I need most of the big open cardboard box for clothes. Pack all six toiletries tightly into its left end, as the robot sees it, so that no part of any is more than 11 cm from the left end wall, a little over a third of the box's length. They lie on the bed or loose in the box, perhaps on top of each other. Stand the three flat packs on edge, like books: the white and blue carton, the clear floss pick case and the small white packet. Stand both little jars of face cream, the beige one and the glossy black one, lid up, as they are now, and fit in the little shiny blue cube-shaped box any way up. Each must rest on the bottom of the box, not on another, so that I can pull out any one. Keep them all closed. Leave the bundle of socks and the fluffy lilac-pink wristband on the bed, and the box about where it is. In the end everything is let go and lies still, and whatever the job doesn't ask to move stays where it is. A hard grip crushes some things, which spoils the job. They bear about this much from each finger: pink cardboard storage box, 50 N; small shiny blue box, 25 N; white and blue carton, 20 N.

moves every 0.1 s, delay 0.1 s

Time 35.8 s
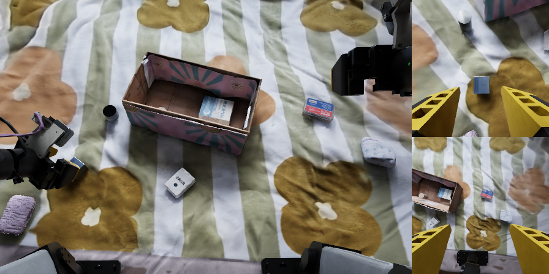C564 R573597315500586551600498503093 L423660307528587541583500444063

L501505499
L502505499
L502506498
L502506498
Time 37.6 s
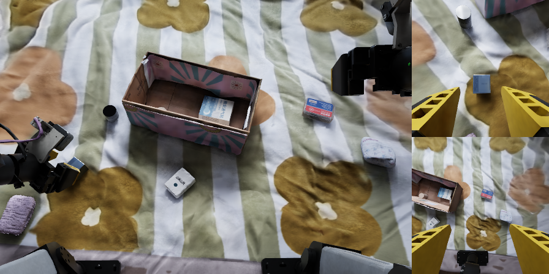C564 R573597315500586551600498503093 L423663307529586543582501443063

L500525509501498503500
L498522508501498503500
L498519508501498504500
L498511507501499504500
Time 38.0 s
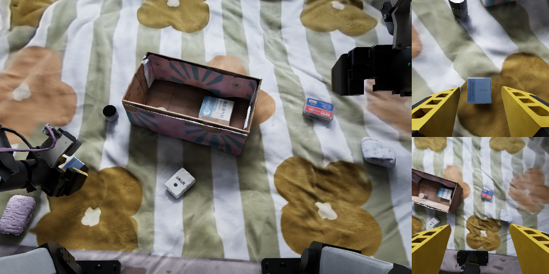C564 R573597315500586551600498503093 L425671308530586542582499443063

L498507504500499503500
L497503503499498503500
L498503501499498503500
L498503500498498503495
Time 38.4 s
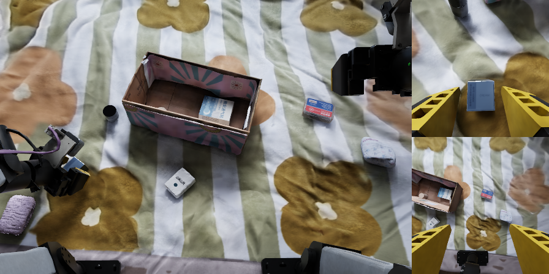C564 R573597315500586551600498503093 L425672309529585543582500443063

L499504500498499503495
L498503501498499503494
L498504500498499503494
L498503500498499503494
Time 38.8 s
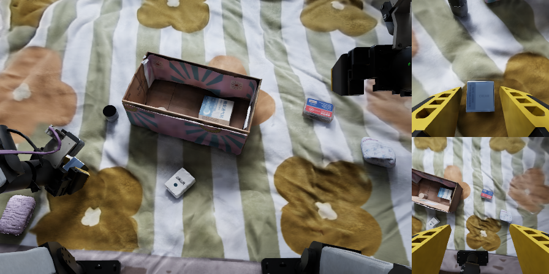C564 R573597315500586551600498503093 L425672308529586543582500443055

L498503500499499503494
L498503500499499503494
L498503500499499503494
L498502501499499502494
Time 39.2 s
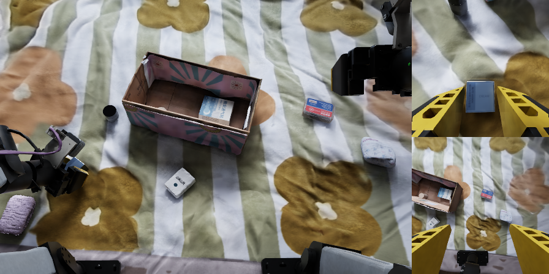C564 R573597315500586551600498503093 L425673308529586542582501443046

L498501501499499502494
L499500500499499501494
L500500500499499500494
L500500500500500500494
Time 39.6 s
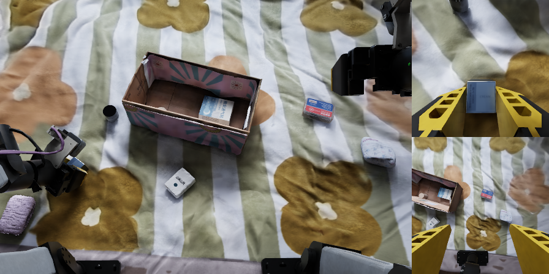C564 R573597315500586551600498503093 L425673308527587542583501444037

L500499500500500500494
L500499500500500500495
L500495499499500500495
L501490498499500499507
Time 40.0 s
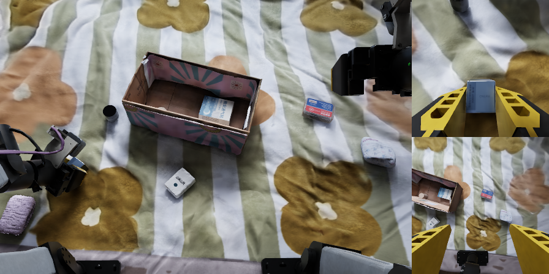C564 R573597315500586551600498503093 L425673308527587542583501444037

L505478501497498499500
L509466505495497500500
L518451518494494501500
L524443526492491502500
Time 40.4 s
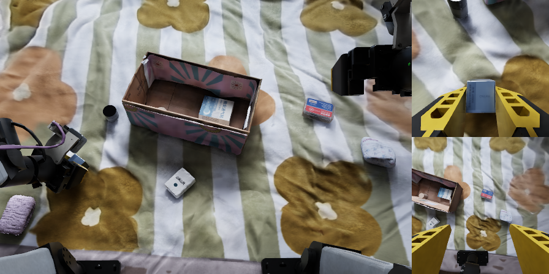C564 R573597315500586551600498503093 L427666311526588540583501444037

L531441530491489501500
L531442531491487502500
L532446532492486502500
L533453534492485502500
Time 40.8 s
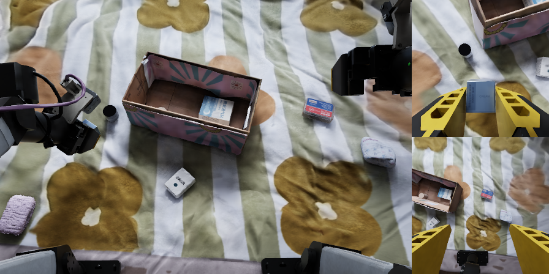C564 R573597315500586551600498503093 L440646326522589539585502447037

L536463540494484501500
L538468546497483501500
L541482552500482500500
L543492557503482499500
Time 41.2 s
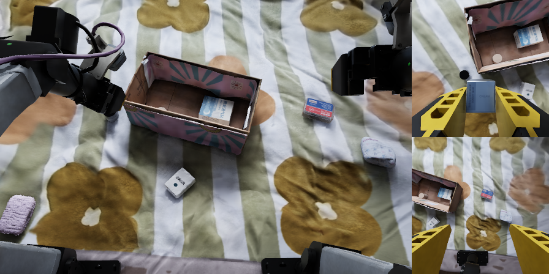C564 R573597315500586551600498503093 L455635342519590539590501456037

L543507559505483498500
L544514563508484497500
L540514561509486496500
L536511557510488496500
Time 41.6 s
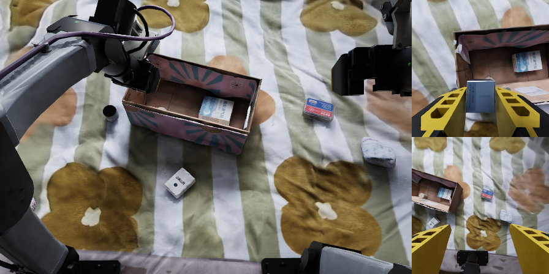C564 R573597315500586551600498503093 L470645356515591538594498466037

L527504546510492497500
L521500535509495498500
L512494525507497498500
L506490520507498499500
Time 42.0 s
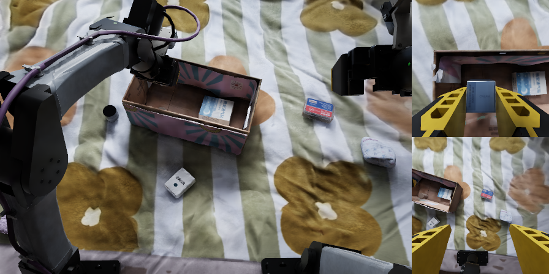C564 R573597315500586551600498503093 L477650364515590541596498471037

L502488517507498499500
L502489516507498499500
L502489515506499499500
L502489514506499499500
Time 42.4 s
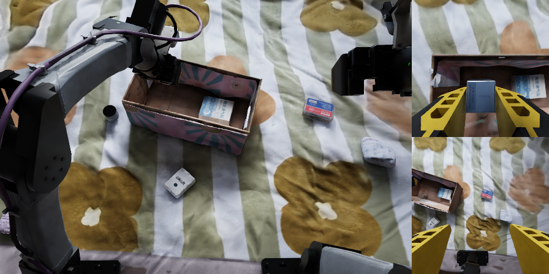C564 R573597315500586551600498503093 L477649365515590542596498472037

L501491513505499500500
L500495508503499500500
L499499504
hold
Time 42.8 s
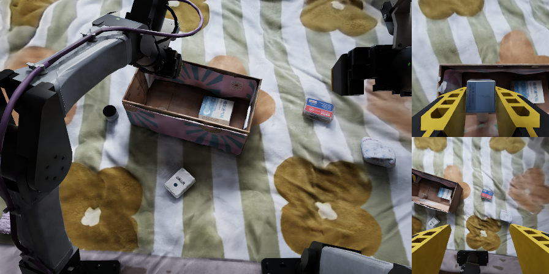C564 R573597315500586551600498503093 L478647368515588546596499472037

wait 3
L501511504502500500500
L503521508503500500500
L502534508
L501545504
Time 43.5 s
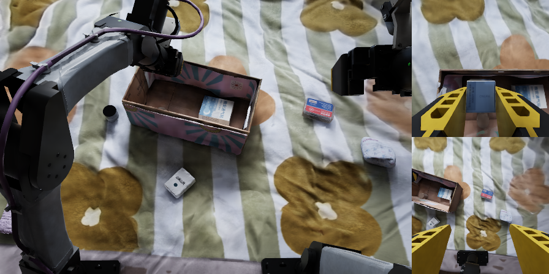C564 R573597315500586551600498503093 L478649371515586550596499473037

L500546501
L500541500
L500534500
L500530500
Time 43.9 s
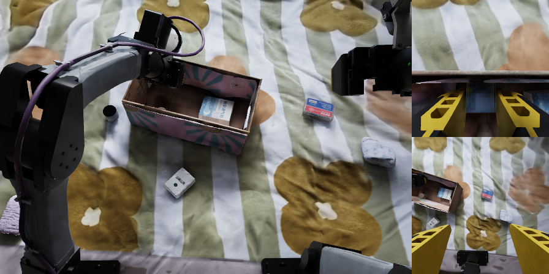C564 R573597315500586551600498503093 L479662372514586548596499473037

L499525497499501501500
L498523494497501501500
L497517492497500502500
L497513492497500501500
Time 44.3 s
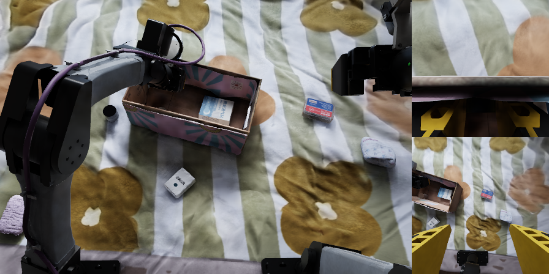C564 R573597315500586551600498503093 L479667373515586549596499473037

L497511492
L497511492497501501500
L497511492497501501500
L497511492
L497510492
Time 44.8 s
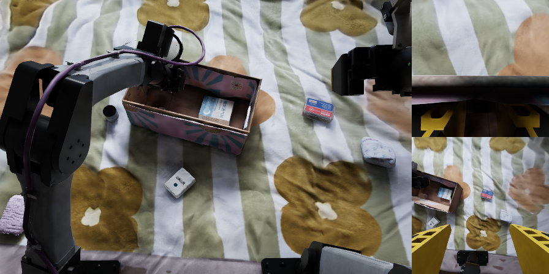C564 R573597315500586551600498503093 L479668372514587548596499473037

L499507494
L500503497
hold
hold
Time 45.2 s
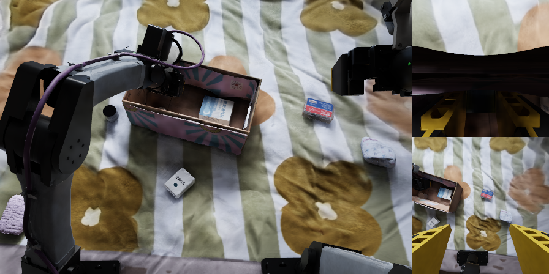C564 R573597315500586551600498503093 L478670371514588546596499473037

hold
L501499500500500500514
L500499500500500500511
L500499500500500500505
hold
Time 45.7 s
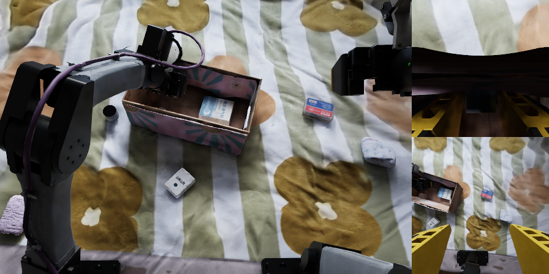C564 R573597315500586551600498503093 L478670371514588546596499473048

L499490498
L498481496499500501500
L496466494
L495450491
L495430489499501501500
L495414487499502500500
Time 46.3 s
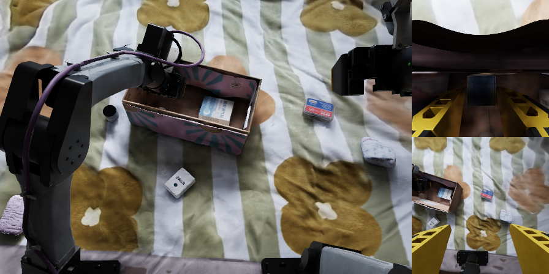C564 R573597315500586551600498503093 L477666368512590542596500473048

L486412479500516499500
L475421467499530498500
L460439459502541497504
L453449459508547494500
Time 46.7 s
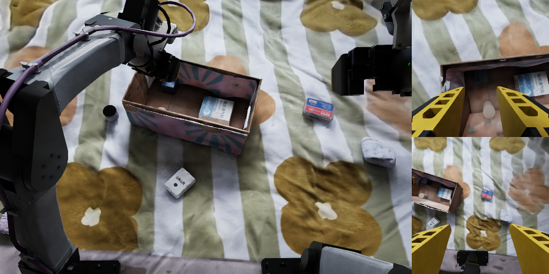C564 R573597315500586551600498503093 L471644366521588542589500455049

L452461458515548492506
L455468456521549491500
L458485461527544491506
L459496467533539491505
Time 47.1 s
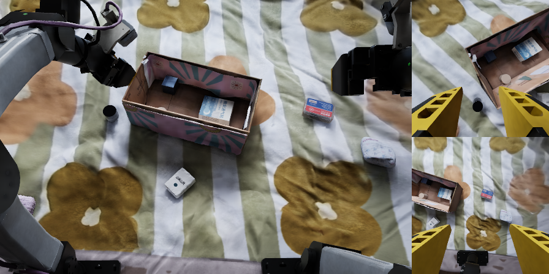C564 R573597315500586551600498503093 L450638357542580543566505425057

L467517475528527493506
L475530486523517494500
L490530494516509496500
L499529499509505496500
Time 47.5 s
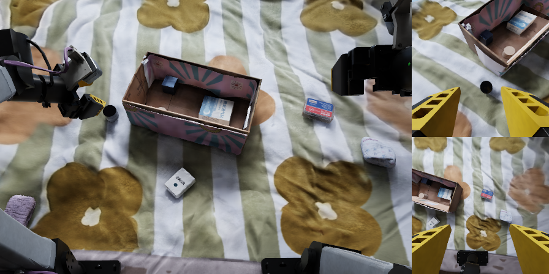C564 R573597315500586551600498503093 L438651348551571548554516418062

L504525500503503496500
L506521496499502495500
L507510495499502495500
L506501496500501495500
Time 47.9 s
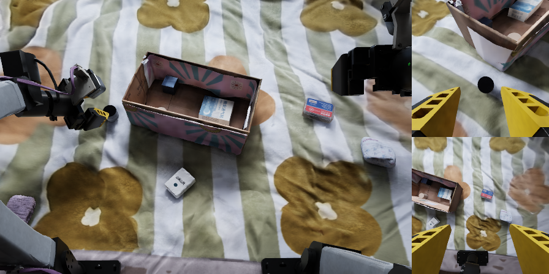C564 R573597315500586551600498503093 L438660348552571547553516417062

L506497497500501495500
L506496496500502495500
L507497495499502495500
L507497495499502495500
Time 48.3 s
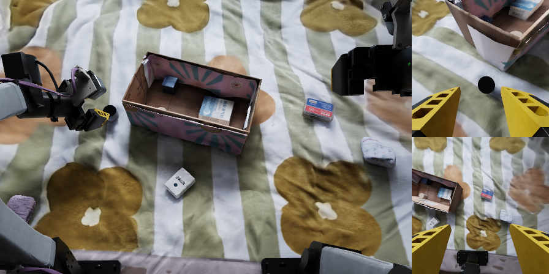C564 R573597315500586551600498503093 L438660348552570548553517417062

L506498495498501496500
L504498495498501497500
L503499496
L502500496
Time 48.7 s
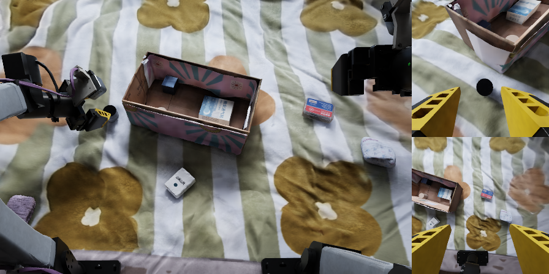C564 R573597315500586551600498503093 L439659348555568548553516416062

L501500497
L500500497
L500500498
hold
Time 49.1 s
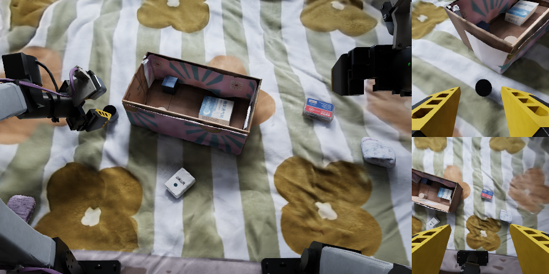C564 R573597315500586551600498503093 L440659348556568547552515416062

hold
hold
hold
hold
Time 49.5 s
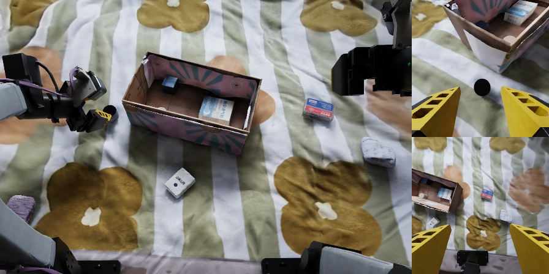C564 R573597315500586551600498503093 L440659347556569547553514416062

L500510504498498504500
L502521507496497508500
L503527509497497507500
L505531510498498505500
L502528510501498503500
L501525509502498503500
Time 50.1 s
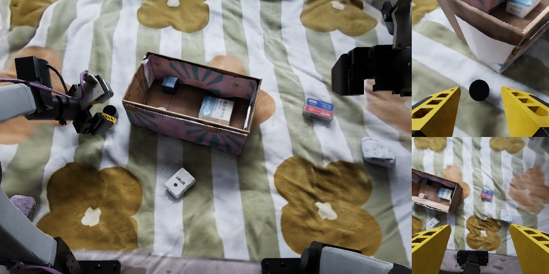C564 R573597315500586551600498503093 L442667348554572543553511416062

L500518508502499503500
L500512507502499503500
L500508507502499503500
L499507506501499503500
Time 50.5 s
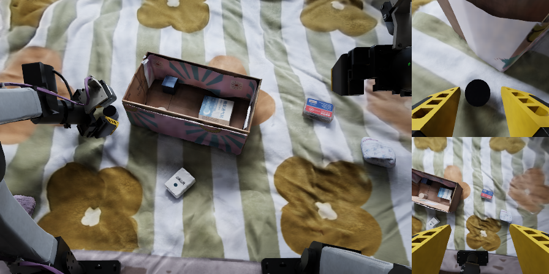C564 R573597315500586551600498503093 L442670348554572543553511416062

L500508505501499503495
L499508505501499503495
L499508505501499503493
L499508505501499503493
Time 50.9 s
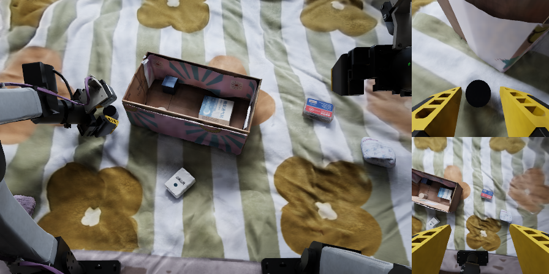C564 R573597315500586551600498503093 L442670348554572543553511416056

L499508505501499503493
L499507504501499503493
L499504503501499502493
L499502502500499501493
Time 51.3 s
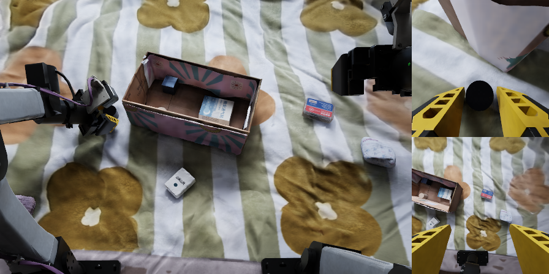C564 R573597315500586551600498503093 L442672349552573544553513416045

L500501501500500500493
L500500500500500500493
L501499500500500500493
L501499500500500500493
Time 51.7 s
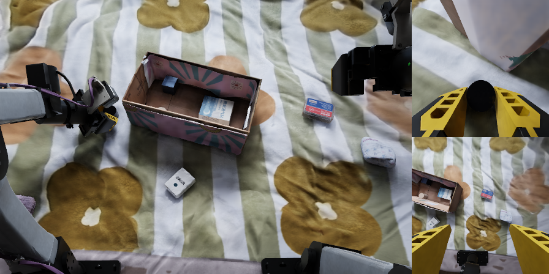C564 R573597315500586551600498503093 L442672349551573544554513417035

L500499500500500500493
L500499500500500500495
L500499500500500500495
L500494499500500500506
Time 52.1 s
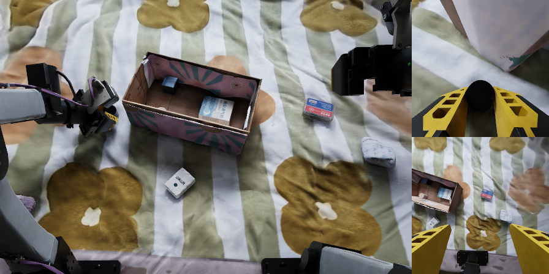C564 R573597315500586551600498503093 L442672349551574544554513417034

L500490498
L501480497499500500500
L501469497
L501454497498500500500
L500441500
L502433501499499500500
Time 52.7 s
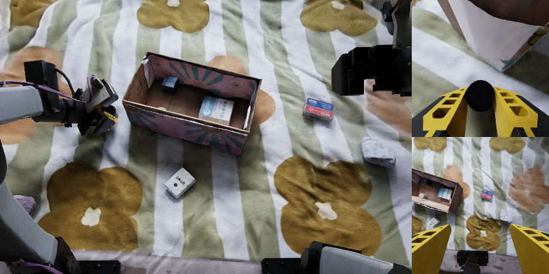C564 R573597315500586551600498503093 L442666349551575542554511416034

L505432497496497500500
L514435497489490502500
L521437498484484504500
L534448509484473505500
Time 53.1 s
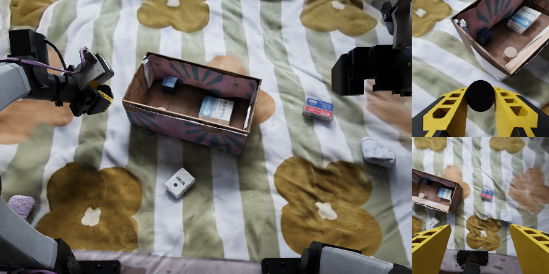C564 R573597315500586551600498503093 L446648352547578541558508419034

L542459519487464506500
L550476525492458504500
L552484531498455501500
L552495536503455497500
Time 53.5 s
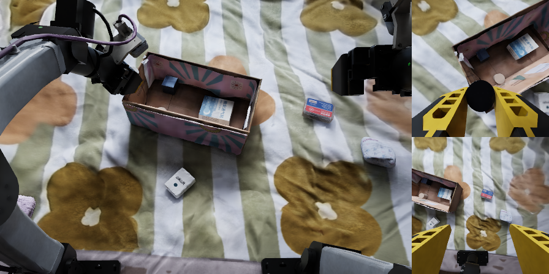C564 R573597315500586551600498503093 L466640355532585542577503436034

L553502542507456494500
L549502541510461492500
L546497539513466490500
L535493530512478493500
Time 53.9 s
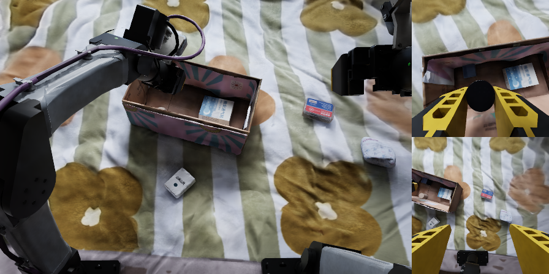C564 R573597315500586551600498503093 L485649360519585549593500463034

L529492522510489495500
L516487518509494497500
L507484518508496498500
L502481518508496498500
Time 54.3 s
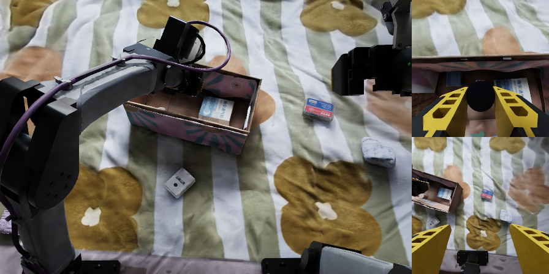C564 R573597315500586551600498503093 L492652361517584551595499470034

L501481518508496498500
L501483517508497499500
L501484516508497499500
L501485514507498499500
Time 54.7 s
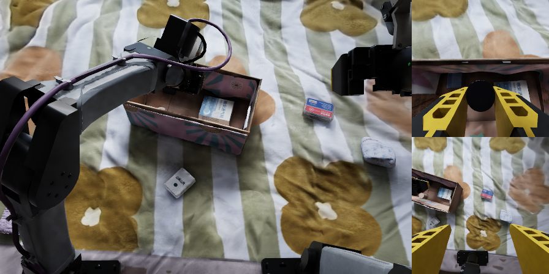C564 R573597315500586551600498503093 L492650363517582555596499471034

L500490510504499499500
L500495505
L499499502
L499502500
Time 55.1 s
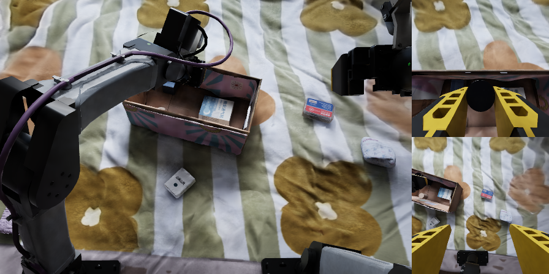C564 R573597315500586551600498503093 L493647366517579558596500472034

L499503499
L499502499
hold
hold
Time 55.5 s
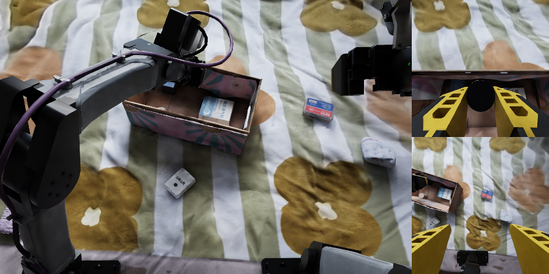C564 R573597315500586551600498503093 L493647366517580558596500472034

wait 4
L500509500
L501517502500500500500
L502526502
L502533501
L500536500
L500534501
